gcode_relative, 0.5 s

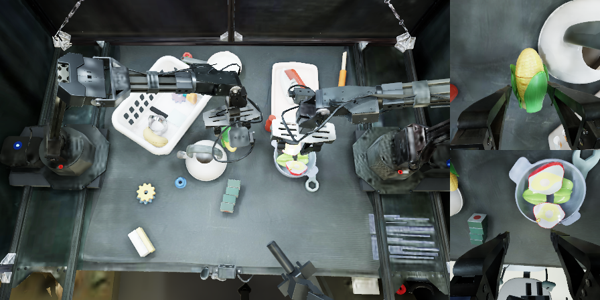R -14 -161 142, -11 11 -99, -2 -99 -11, 53. L 64 -1 58, -23 2 -97, -23 97 8, 45. Camera -279 -2 925, 32 2 -95, 2 -100 -1

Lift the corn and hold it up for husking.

T1 G91 G1 X20.1 Y46.3 Z34.9 A14.5 B-3.2 C-14.4 S52.4
T2 G91 G1 X-1.9 Y7.2 Z27.8 A-10.6 B7.5 C16.3 S0.0
